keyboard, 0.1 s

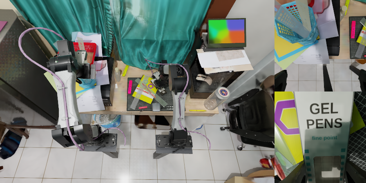R 186 1032 572, -7 100 2, 85 5 53, 45. L -258 645 434, 0 89 46, 100 1 0, 90. Camera 1081, 1 89 46, 100 -1 0

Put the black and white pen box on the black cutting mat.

R> d8 s3 e2 x3
